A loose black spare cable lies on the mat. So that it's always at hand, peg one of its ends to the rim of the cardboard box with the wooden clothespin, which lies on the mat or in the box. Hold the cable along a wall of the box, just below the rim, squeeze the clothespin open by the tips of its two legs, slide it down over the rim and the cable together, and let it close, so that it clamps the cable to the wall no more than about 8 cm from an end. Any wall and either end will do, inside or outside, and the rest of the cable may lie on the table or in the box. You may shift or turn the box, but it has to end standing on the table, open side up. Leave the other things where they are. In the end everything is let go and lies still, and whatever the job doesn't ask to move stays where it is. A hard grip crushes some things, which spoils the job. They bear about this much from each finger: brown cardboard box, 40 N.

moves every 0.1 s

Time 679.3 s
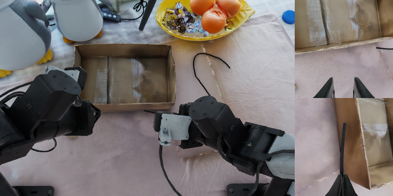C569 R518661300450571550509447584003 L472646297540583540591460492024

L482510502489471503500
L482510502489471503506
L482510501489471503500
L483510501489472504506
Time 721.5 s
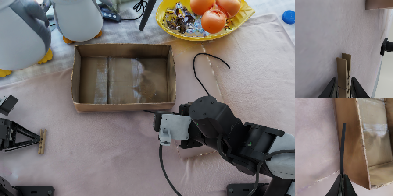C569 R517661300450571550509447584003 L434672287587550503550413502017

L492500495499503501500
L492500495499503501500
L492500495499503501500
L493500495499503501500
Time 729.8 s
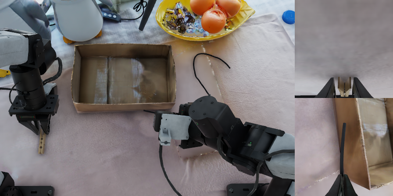C569 R517661300450571550509447584003 L436674292500586449600501502018

L500500500500500500489
L500500500500500500494
hold
hold
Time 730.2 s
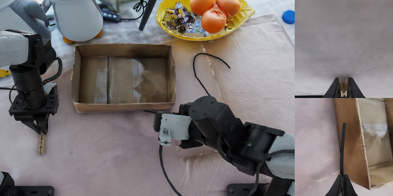C569 R517661300450571550508447584003 L436674292501586449600501502011

hold
L500500499500500500490
L500500499500500500490
hold
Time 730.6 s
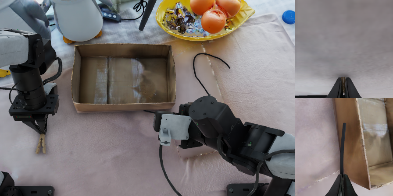C569 R517661300450571550508447584003 L436674292501586449600501502006

hold
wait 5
L502487500
L504475500
L509469506507505495496
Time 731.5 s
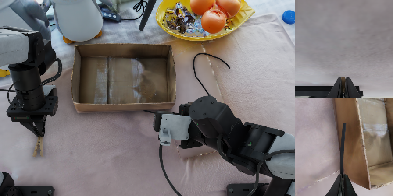C569 R517661300450571550508447584003 L437670290500584446600501501006

L513468513515510489496
L516470512518513486496
L517471511517515484496
L519473510517517484496
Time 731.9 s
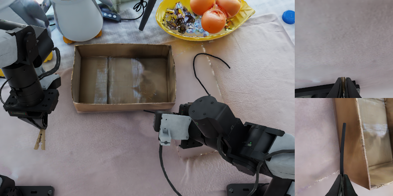C569 R517661300450571550508447584003 L441661293505592461599490489006

L521475510516517484496
L523475510517518484496
L525476512517517483496
L526476513518517483496
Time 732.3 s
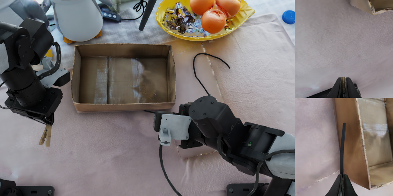C569 R517661300450571550508447584003 L447654294514595473593478470006

L528476514518517483496
L529477513518517483496
L530477513518517482496
L530478512518517482496
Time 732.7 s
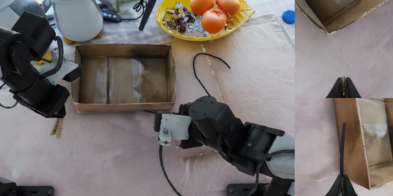C569 R517661300450571550508447584003 L455649298526596487582471451006

L530478510518518482496
L531479508517518483496
L531481507517518483496
L531484505516518484496
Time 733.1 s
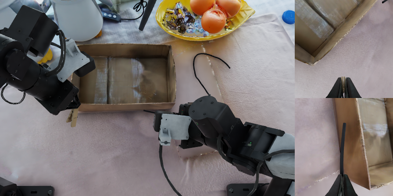C569 R517661300450571550508447584003 L464643302541591500567470432006

L529486503515518484496
L529490500514518485496
L529492499514518485496
L529493498513518485496
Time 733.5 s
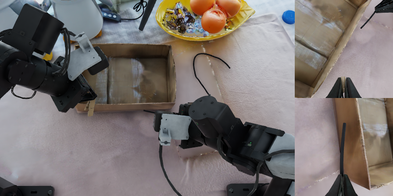C569 R517661300450571550508447584003 L474639305555583508550475417006

L529494497513518485496
L529495497513518485496
L529497496514518485496
L529499496513518485496
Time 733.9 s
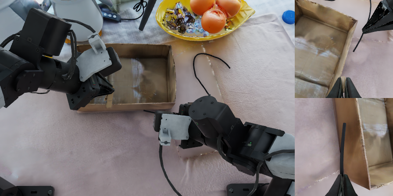C569 R517661300450571550508447584003 L484637308570571512532484407006

L529501495513518486496
L527505494511518487496
L523510493509516489496
L518512492507514492496
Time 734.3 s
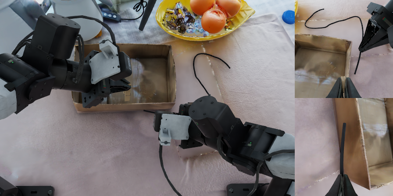C569 R517661300450571550508447584003 L492636309580559511517496402006

L514512492504511494496
L512511492503508496496
L510511493501506497496
L508511493501505498496
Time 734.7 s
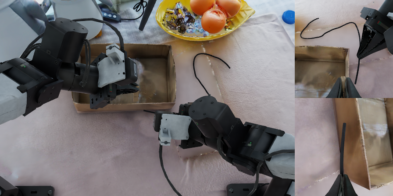C569 R517661300450571550508447584003 L497638309584553508508501400006

L507512495501505498496
L507512495501505498496
L506512495501505498496
L504510494500504499496
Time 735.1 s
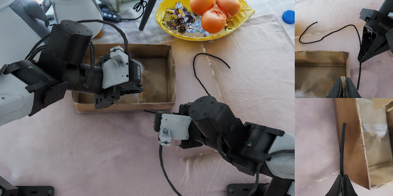C569 R517661300450571550508447584003 L500639309586551506505504400006

L502508494
L501507494
L500507495
L500507495
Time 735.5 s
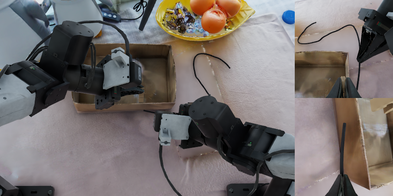C569 R517661300450571550508447584003 L500639309586551506504504400006

L500507496
L500505496
L500503498
hold
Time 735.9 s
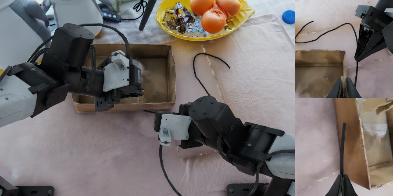C569 R517661300450571550508447584003 L500641308586551504503503400006

hold
hold
hold
R500498503 L507501499
R500497505 L513501498
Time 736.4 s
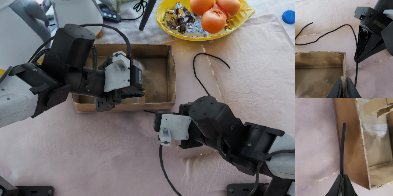C569 R518661301450571550508447584003 L501641307586550503501504400006

R499497505 L512502499
R498497507 L510502502499496501496
R497496507499500500498 L509501505499495501496
R496494507 L508502505499495501496
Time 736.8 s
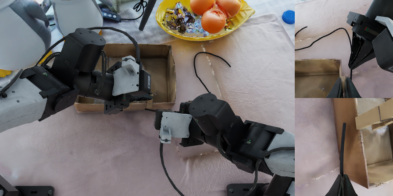C569 R518662302452572550508447584003 L505642306587550502500504400006

R495493507 L507504505498495502496
R496495506 L505503506499495502496
R496496507 L503501506499496501496
R496495509 L501499507500496501496
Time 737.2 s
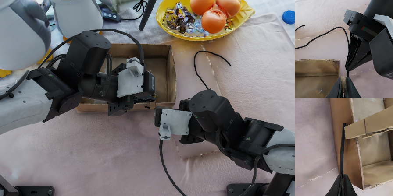C569 R518662303452572550508447585003 L507643305586551502500503400006

R495494509 L500498506500496501496
R495494506 L500498506500496501496
R495494504 L500498506500497501496
R495495503 L500497505
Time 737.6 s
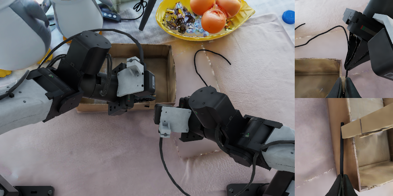C569 R518662304452573549508448585003 L507643306586551503502503400006

R495494504 L501497504
R496495504 L501496503
R496495503 L501496503
R498497501 L501496502
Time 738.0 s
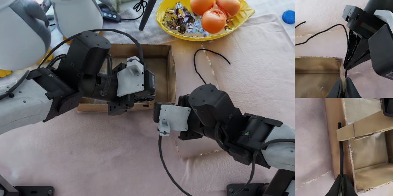C569 R517660305451572549508447585003 L506644306585552504503503400006

R499499501 L502495502
R500500500 L502496502
L501497501
hold
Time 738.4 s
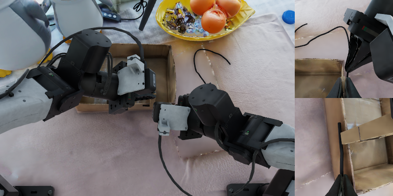C569 R517660305451572549508448585003 L507643307586552505503503400006

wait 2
L499500499
L499502499
L498503498
L498505498
L498506498
L498508498
L498510497
L497513497
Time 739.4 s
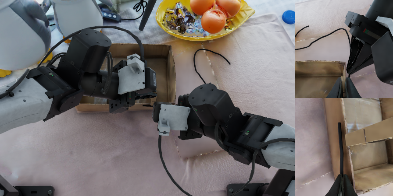C569 R517660305451572549508448585003 L507642308586550505503505400006

L497515496
L496517496
L496518495
L495518494497500502496
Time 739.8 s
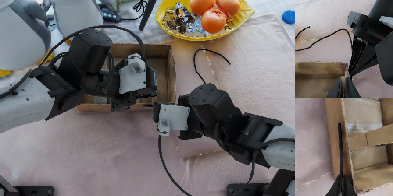C569 R517660305451572549508448585003 L508643308587550506504506400006

L495519494497500502496
L494520493497500502496
L494521493497500502496
L494521493497500502496
